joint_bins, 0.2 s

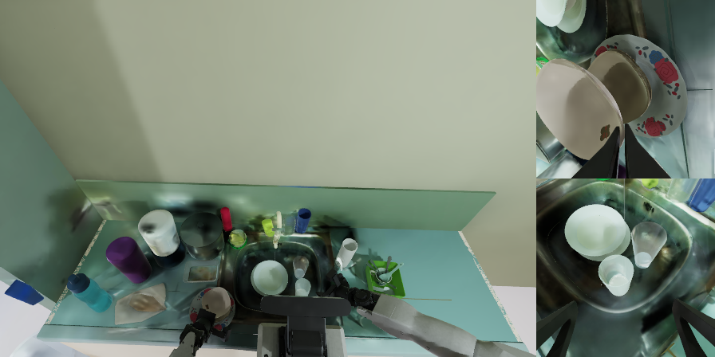R joints -33 -76 69 128 -63 -20 -9, 434 -175 157, 54 54 -65, 71 -70 0, 89. L joints -45 29 13 -143 -67 0 64, 301 303 137, 55 -5 -84, -79 29 -53, 5. Camera -46 69 1305, 70 1 -71, 2 -100 1

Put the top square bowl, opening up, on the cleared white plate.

128 128 128 128 128 128 128 255 127 128 128 128 128 128 128 0
